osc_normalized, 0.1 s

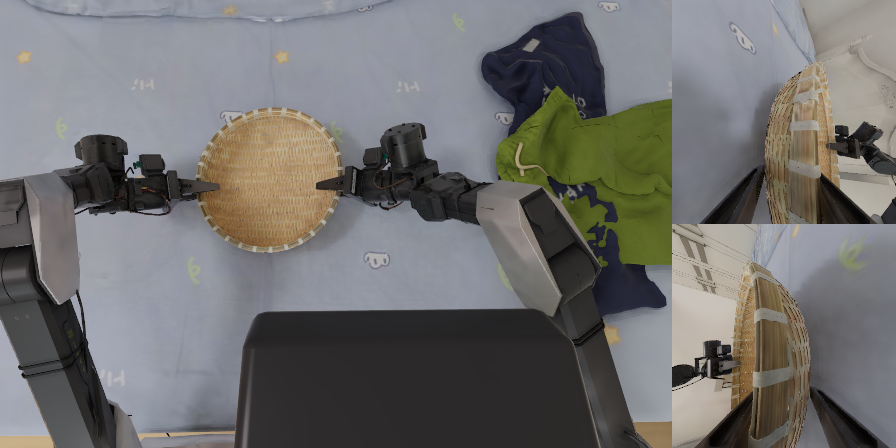R 453 46 65, 17 85 -49, 7 -51 -86, 43. L 453 269 71, 24 -85 -47, -8 -50 86, 41. Camera 176 36 750, 29 -1 -96, -2 -100 0

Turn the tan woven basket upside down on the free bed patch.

[0.000, -0.058, 0.038, -0.003, -0.088, 0.030, 0.17, 0.003, -0.055, 0.038, 0.001, -0.080, -0.045, 0.22]
